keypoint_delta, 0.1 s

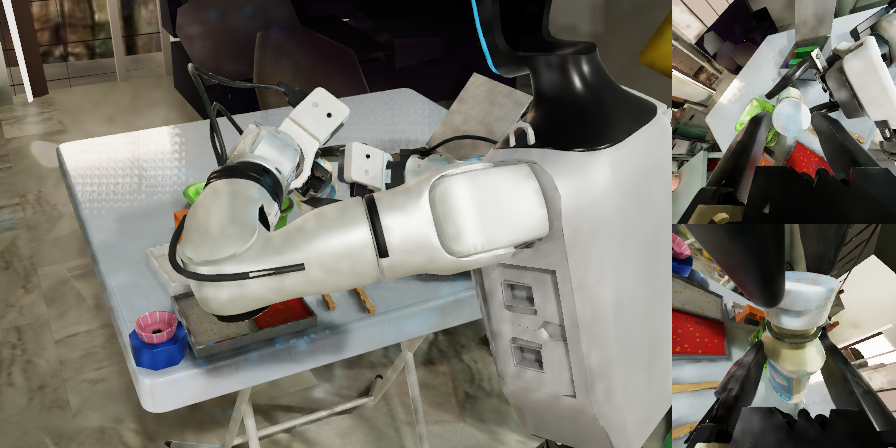R -33 433 892, -95 14 27, 6 -77 64, 54. L -36 389 839, 21 48 85, 77 46 -45, 41. Camera 571, 0 48 87, 100 0 0

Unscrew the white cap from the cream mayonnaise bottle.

R500500500502469525497530474 L499483479468480519530517482
